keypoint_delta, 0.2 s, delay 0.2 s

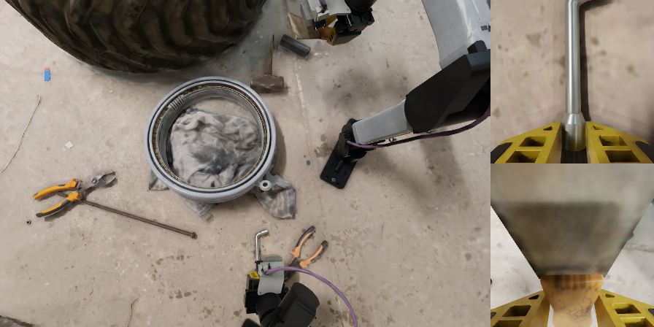R 185 510 402, -27 96 1, -31 -10 94, 32. L 37 707 -139, -18 87 47, 98 19 3, 16. Camera 723, 0 98 20, 100 0 0

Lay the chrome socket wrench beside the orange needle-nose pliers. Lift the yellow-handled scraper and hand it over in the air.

R498491490480495533500500473 L499499499485495504516502503
